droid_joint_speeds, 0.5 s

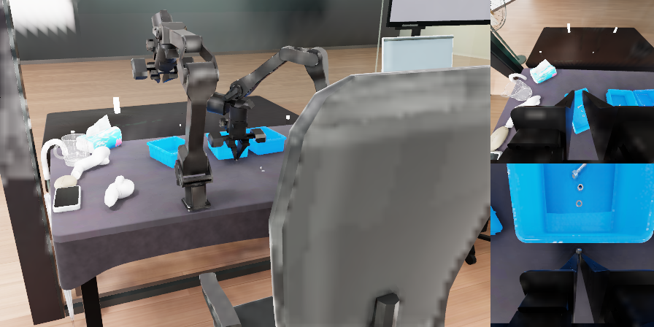R joints 45 108 70 -45 9 49, 271 9 19, 19 -2 -98, -8 -100 0, 2. L joints 0 69 73 -43 0 1, 354 230 279, 77 0 -64, -1 -100 -1, 12. Camera -1027 516 521, 86 -36 -35, -38 -92 0

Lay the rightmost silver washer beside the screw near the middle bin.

[-0.01, 0.01, 0.01, 0.00, -0.01, -0.01, 0.77, 0.00, 0.00, 0.00, 0.00, 0.00, 0.00, 0.86]
